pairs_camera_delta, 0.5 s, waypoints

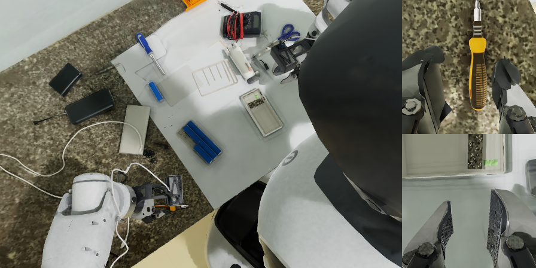R 224 -158 933, -49 55 67, -45 -82 35, 27. L -98 183 882, 51 19 84, 10 96 -28, 34. Camera 970, -1 -28 -96

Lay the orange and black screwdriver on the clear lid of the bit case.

R: position x=+0 y=+0 z=+0 | L: position x=-9 y=+5 z=-4 rotation rx=-0.1 ry=+0.4 rz=+0.9 grip=+1
